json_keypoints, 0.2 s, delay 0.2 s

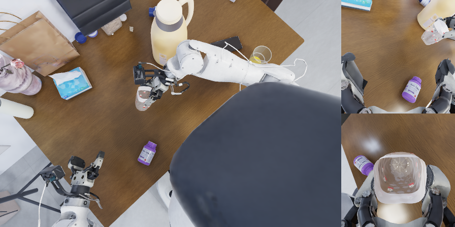R 416 -30 173, 16 78 -60, 79 -46 -40, 71. L 370 259 231, 67 -65 -36, -45 -74 50, 112. Camera 190 35 970, 13 -12 -98, -67 -75 0
{"right": {"points": [397.4, -123.8, 245.1, 379.8, -8.7, 191.0, 452.3, -51.1, 154.7]}, "left": {"points": [290.0, 336.4, 273.8, 340.8, 209.5, 263.5, 400.2, 307.7, 197.5]}}

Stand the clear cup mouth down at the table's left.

{"right": {"points": [390.2, -121.8, 234.4, 384.2, 5.7, 226.5, 444.6, -25.9, 169.6]}, "left": {"points": [310.2, 306.7, 249.3, 345.7, 178.2, 271.8, 408.4, 240.3, 184.5]}}
